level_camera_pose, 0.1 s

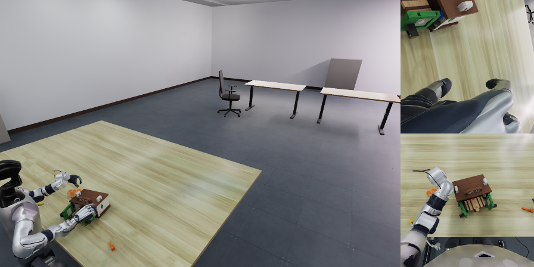R -605 895 934, 15 63 76, 55 -70 46, 41, tips -2 69 136, 0 124 134, -12 81 87, -26 81 86, -39 85 77. L -872 966 1268, 35 94 -2, -12 6 99, 33, tips 1 74 135, 1 122 135, 12 82 88, 27 82 88, 40 85 79. Camera 1109, 0 41 91, 100 0 0
R349724484515563576555430546041t500500500i500500500m500500500r500500500l500500500 L282741567535594498488506599033t500500500i500500500m500500500r500500500l500500500

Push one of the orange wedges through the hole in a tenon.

R349724484515562577555430546045t500501500i500499500 L276742573536593502480506598037
